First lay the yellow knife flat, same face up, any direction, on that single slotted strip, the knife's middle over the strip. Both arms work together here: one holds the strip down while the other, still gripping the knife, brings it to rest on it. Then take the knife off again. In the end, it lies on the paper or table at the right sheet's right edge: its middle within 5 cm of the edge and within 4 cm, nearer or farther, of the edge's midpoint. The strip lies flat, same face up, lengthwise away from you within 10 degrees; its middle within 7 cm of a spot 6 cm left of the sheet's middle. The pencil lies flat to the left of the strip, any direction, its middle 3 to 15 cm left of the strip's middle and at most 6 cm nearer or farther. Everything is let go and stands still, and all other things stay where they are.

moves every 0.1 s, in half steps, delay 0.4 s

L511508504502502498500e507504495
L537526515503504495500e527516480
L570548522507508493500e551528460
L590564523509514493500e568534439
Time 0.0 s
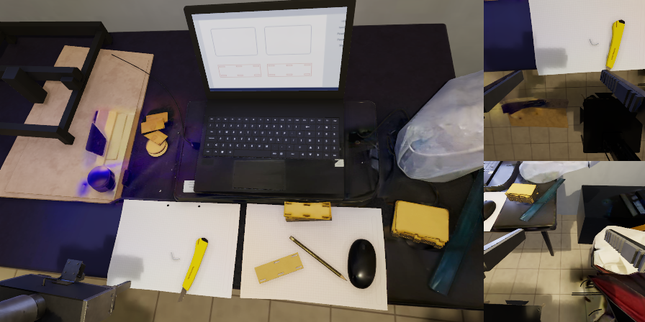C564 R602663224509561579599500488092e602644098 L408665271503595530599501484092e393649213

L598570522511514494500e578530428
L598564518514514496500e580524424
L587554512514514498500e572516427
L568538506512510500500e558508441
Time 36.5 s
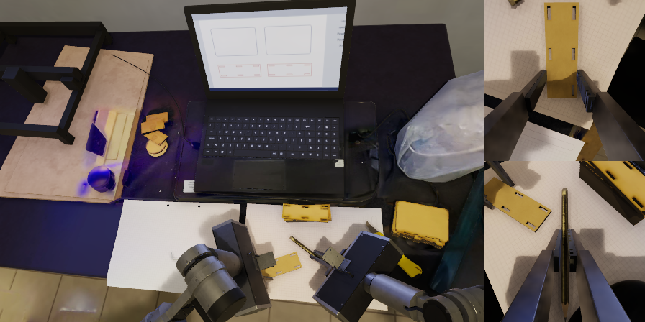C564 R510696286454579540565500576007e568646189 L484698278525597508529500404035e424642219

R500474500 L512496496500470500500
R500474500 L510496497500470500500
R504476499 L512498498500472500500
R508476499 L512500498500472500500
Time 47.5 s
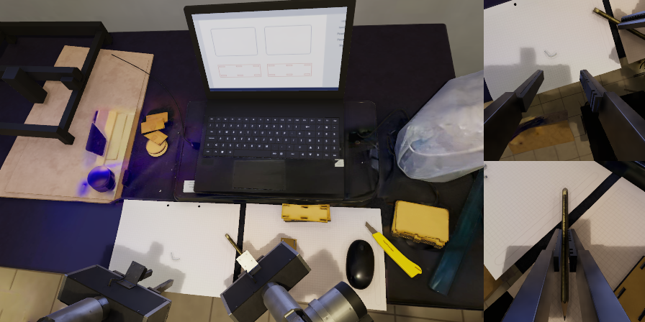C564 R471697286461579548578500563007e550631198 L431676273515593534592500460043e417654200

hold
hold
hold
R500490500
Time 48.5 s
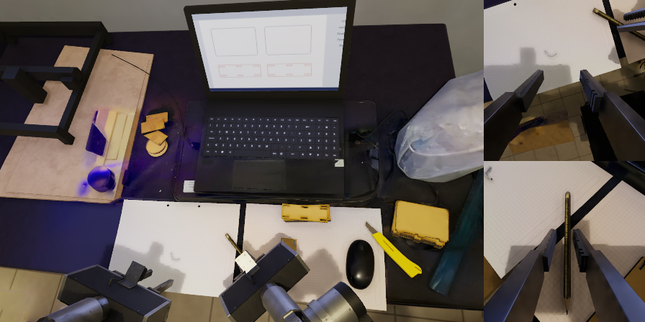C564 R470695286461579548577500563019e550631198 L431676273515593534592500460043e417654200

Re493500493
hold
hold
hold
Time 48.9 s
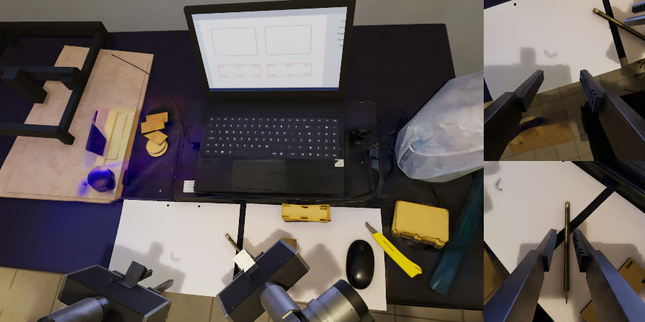C564 R470690286461579548578500563019e551630199 L431676273515593534592500460043e417654200

R502498500e502500500
R508494499e508506499
R516490496499500504500e518514497
R527486492497500507500e529524494
R537482489497500507500e535528491
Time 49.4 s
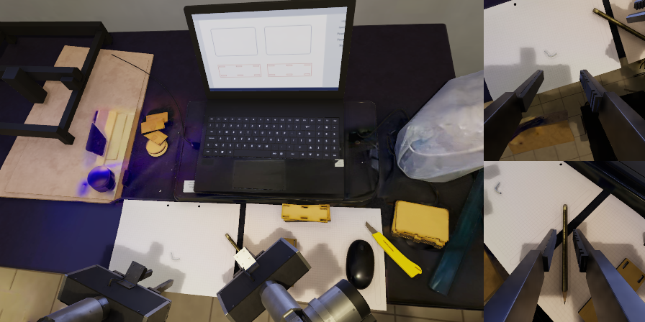C564 R470689286461579548578500563019e551631198 L431676273515593534592500460043e417654200

R544478483497498507500e541534488
R553478478499498504500e548536483
R563476473499498504500e551540478
R569476463501496504500e554540472
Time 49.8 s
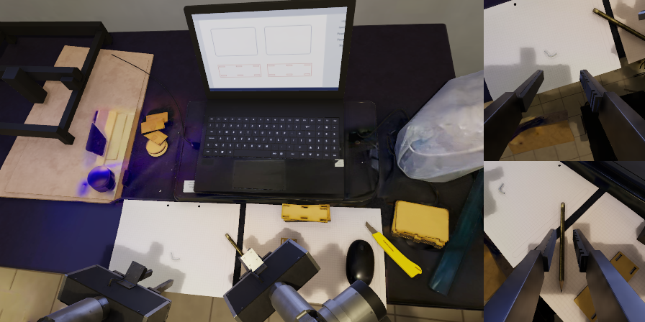C564 R474686285459578547578503563019e555634197 L431676273515593534592500460043e417654200

R573478457502494502500e558540467
R574480451502494500500e556534468
R573484447502494498500e553532464
R568486443503494495500e549528464
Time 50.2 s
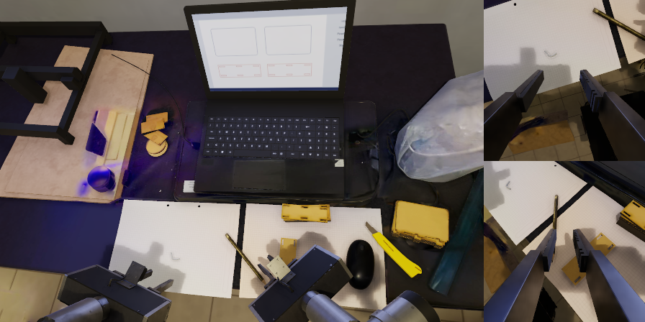C564 R486681279454577545576507565019e565642193 L431676273515593534592500460043e417654200

R563488444503494495500e547524465
R555492447503492493500e540520468
R544494455503494493500e532514473
R531496465501496496500e525510480
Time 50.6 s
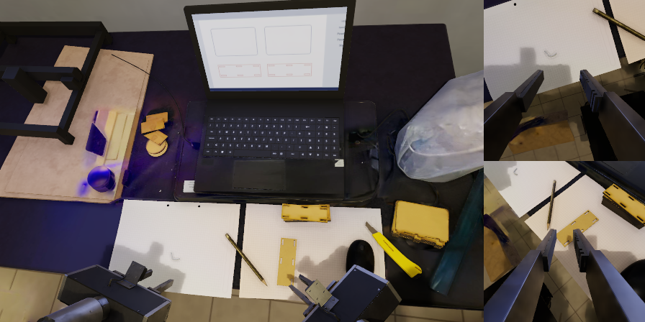C564 R501676268453576544572505569019e577650186 L431676273515593534592500460043e417654200

R519500479e516506487
R509500493e507504493
hold
hold
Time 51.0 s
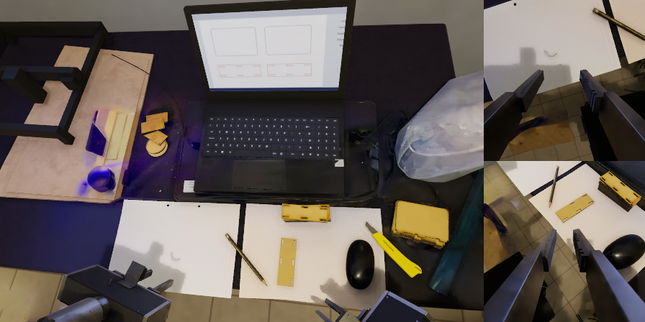C564 R511674258453577544569501572019e585653180 L431676273515593534592500460043e417654200

hold
hold
hold
hold
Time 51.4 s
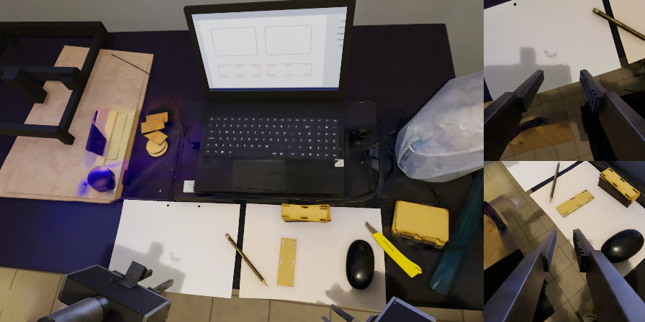C564 R513674256454577544569500573019e586654178 L431676273515593534592500460043e417654200

hold
hold
hold
hold
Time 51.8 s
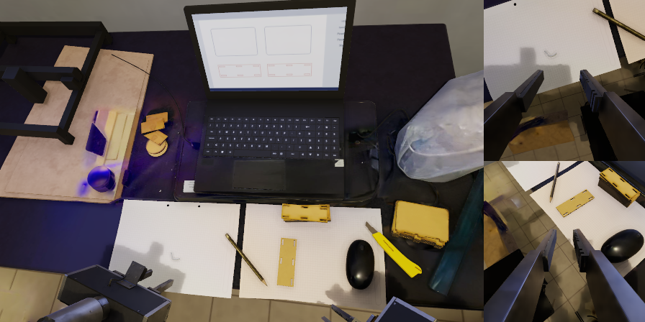C564 R513674256454577544569500573019e586654178 L431676273515593534592500460043e417654200

hold
hold
hold
hold
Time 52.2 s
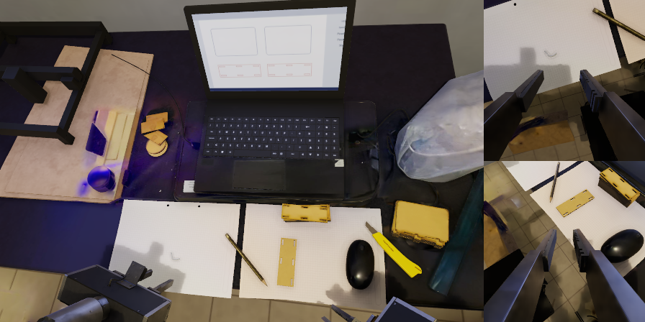C564 R513674256454577544569500573019e586654178 L431676273515593534592500460043e417654200

done
